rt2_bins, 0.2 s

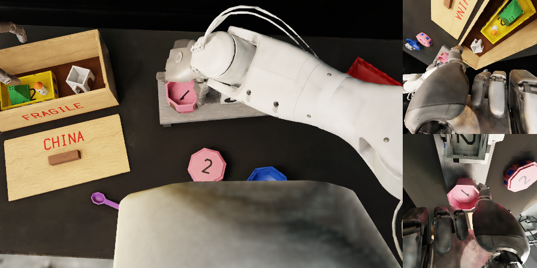R 505 88 82, 14 -10 -99, -59 -81 0, 82, tips -66 -43 201, -67 -142 202, -28 -75 100, -8 -78 93, 10 -86 82. L 488 439 191, -5 -18 -98, 99 15 -7, 84, tips -58 50 198, -60 151 197, -26 77 97, -6 79 93, 13 86 84. Camera 175 37 783, 30 2 -96, 6 -100 0

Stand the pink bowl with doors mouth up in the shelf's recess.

0 128 128 127 128 128 128 147 128 128 128 128 128 128 128 128 128 128 128 128 128 128 128 131 153 108 156 122 132 45 128 128 128 128 128 128 128 128 128 128 128 128 128 128 128
